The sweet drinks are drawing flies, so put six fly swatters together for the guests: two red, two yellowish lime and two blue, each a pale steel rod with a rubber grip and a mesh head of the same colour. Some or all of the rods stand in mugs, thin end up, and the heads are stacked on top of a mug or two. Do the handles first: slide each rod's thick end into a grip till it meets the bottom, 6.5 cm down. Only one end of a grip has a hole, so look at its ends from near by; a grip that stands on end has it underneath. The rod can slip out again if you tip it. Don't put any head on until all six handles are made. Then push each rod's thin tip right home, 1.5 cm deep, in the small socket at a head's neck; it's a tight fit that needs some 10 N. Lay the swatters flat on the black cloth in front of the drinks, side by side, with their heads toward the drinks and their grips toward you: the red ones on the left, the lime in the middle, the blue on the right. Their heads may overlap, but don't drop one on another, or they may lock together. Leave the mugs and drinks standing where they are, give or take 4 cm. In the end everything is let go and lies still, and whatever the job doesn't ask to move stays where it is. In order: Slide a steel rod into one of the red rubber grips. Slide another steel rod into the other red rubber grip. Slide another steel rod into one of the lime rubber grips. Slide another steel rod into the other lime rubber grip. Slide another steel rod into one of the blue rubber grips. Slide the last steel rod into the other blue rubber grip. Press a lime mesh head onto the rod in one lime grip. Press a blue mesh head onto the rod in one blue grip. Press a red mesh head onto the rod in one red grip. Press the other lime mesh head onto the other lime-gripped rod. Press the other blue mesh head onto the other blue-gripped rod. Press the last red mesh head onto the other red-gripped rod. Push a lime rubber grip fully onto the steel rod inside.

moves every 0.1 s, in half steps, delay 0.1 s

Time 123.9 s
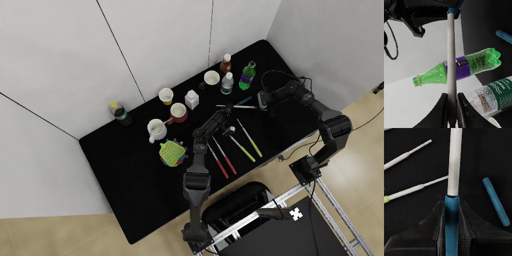C573 R572803369444583493487500599012 L541791367563523574468595498008

L502494499
L502494499
L502494499
L502494499
L502494499
L504494499
R496496501 L504496499
R492492500 L504496499
R492490500 L504496499
R490490501 L504496499
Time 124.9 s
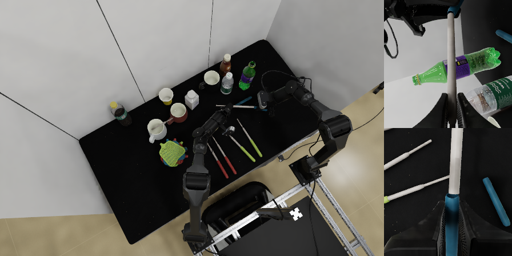C573 R571803368445583492487500599012 L540791367563523574468595497008

R492488502 L502496499
R494486502 L504496499
R496484501 L504496499
R498482501 L504496499
R502480499 L504498499
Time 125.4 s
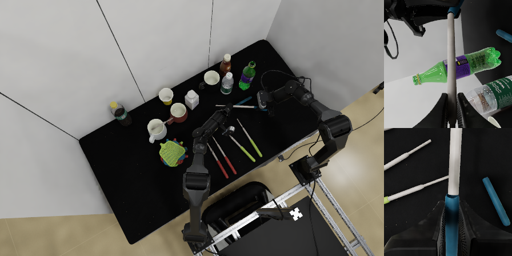C573 R571803369445583493487500599012 L540791367563523574468595498008

R503480497
R502480499
R499482498
R500484500
R500484500
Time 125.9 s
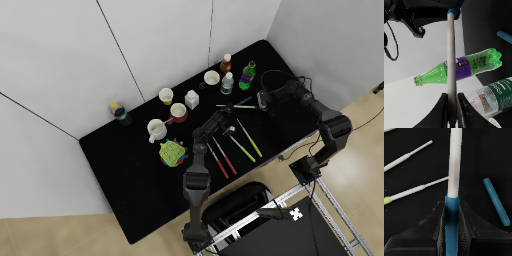C573 R571802368445583492487501599012 L541791367563523574468595498008

R500484500
R500486500
R500490500
R498492499 L498506501
R498496499 L498508501
L496508501
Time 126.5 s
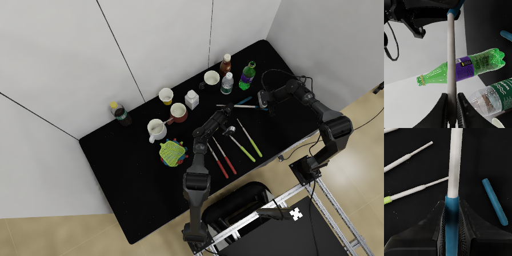C573 R571801368445583492486500599012 L541789367564522574469595499008

L496508501
L498508501
L496508501
R498496501500500494490 L498508501
R498494501500502485490 L498506501
R498494501502504475490 L498506501
R496494499504504466490 L498508501
R494494500504506460490 L498508501
R492496500503506456490 L498506501
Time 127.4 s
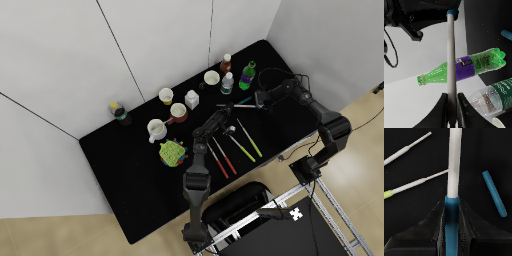C573 R571800368460592494488501599012 L541789367563521574469595499008

R489500499501506463490 L498506501
R487504499500504469490 L498506499
R490506501499502482490 L499506498
R494508500499500490490 L499506498
R494508502 L500504500
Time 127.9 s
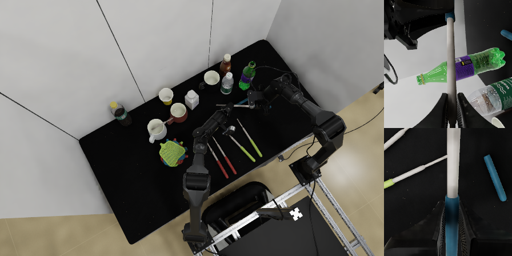C573 R570798368478597496492503600012 L541789367563522574469595498008

R494508502 L500504500
R494508502 L499504498
R494508502
R494506502
R496504501
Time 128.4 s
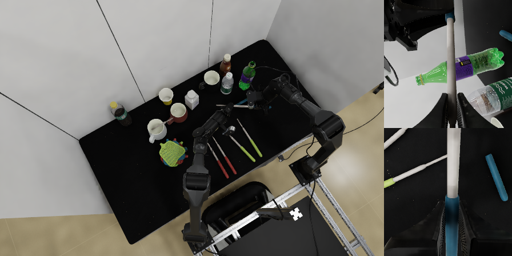C573 R570799368479598495491503600012 L541790367563522574469595498008

R497502503
hold
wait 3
R496498499499502496509 L507500502502500499509
R491496498498504494500 L513502503
R485492498498504494500 L521504503
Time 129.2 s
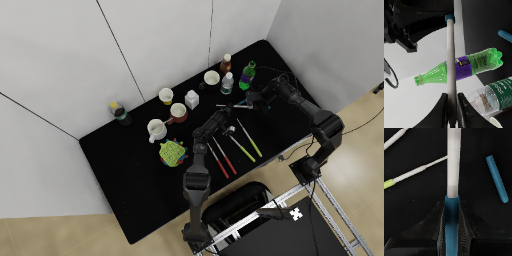C573 R568799368480598495491503600013 L541791367563523574468595498009

R483490498 L530504503
R481490497 L533502502
R479490497 L533502502501502498509
R481490499 L532500502
R483490498 L530498503
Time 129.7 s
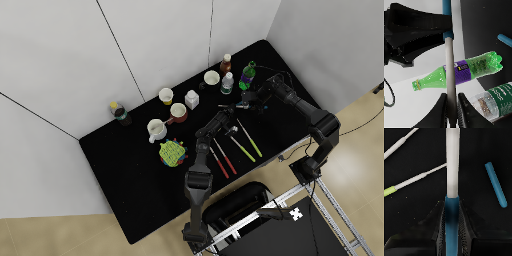C573 R564798368482598495492504600013 L545792367563523574468595498009

R492492500 L519496501
R500496500 L511494501
R504498501 L506492500
R504498501 L506492500
R504498501 L506492500
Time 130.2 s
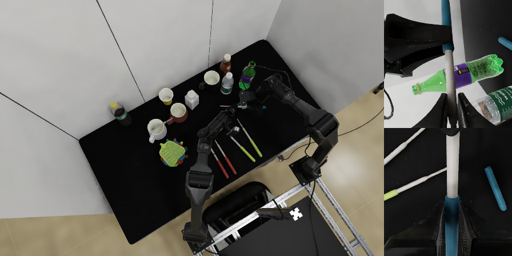C573 R563798367482598495492504600013 L546793367563523574468595498009

R504498501 L508492500
R504498501 L506492500
R504498501 L506492500
R504498501 L506492500
R504498501 L506494500
L504494501
L502492501
L502494501
L502494501
L502496499
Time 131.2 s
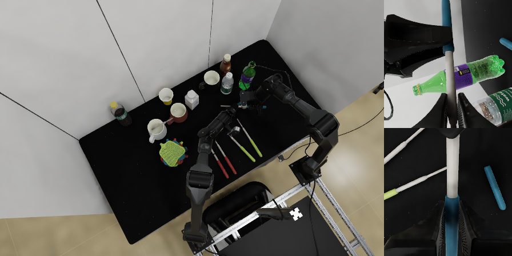C573 R563797367482598495492504600013 L547792367563522574468595499009

hold
hold
R499502498499500498490 L500498500500500500533
L500498500500500500533
L498498501500498500520
L494498502
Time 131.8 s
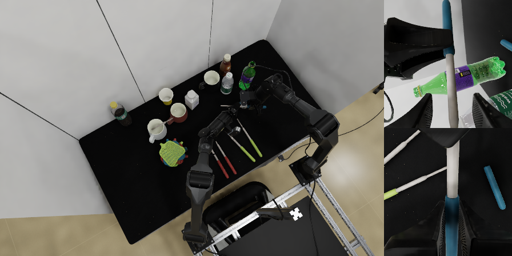C573 R563797367482598495492504600012 L548793367564522574468595499041

L494498502
L496498501
L496498501
R501502504 L490496492
R503502505 L483494482
R509504512 L459486463498496499500
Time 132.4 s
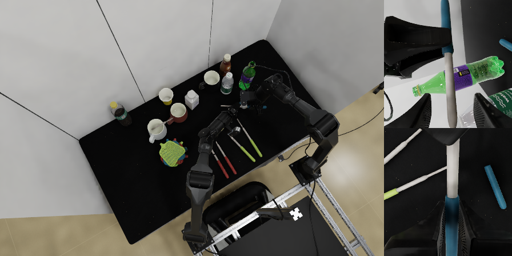C573 R563797367482598495493504600012 L547793366563523574467595498041

R515506519 L441478447495492495500
R522516513499504496490 L410466447480470480500
R528524505497512495490 L389460455467448467500
R533534491496520491490 L372462467457428453500
R537538482495528487490 L365472475453420446500
